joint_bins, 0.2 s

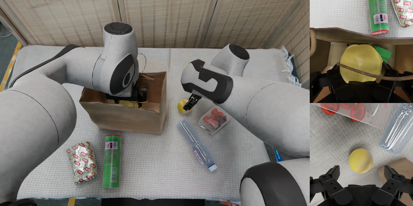R joints 2 24 3 -119 23 137 64, 568 -163 89, -7 28 -96, -83 52 21, 85. L joints -5 14 -12 -116 0 119 121, 512 84 183, -20 2 -98, 7 100 0, 69. Camera 209 -13 906, 39 0 -92, 1 -100 1

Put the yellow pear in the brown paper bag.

128 128 128 128 128 128 128 255 128 135 128 125 130 138 127 88
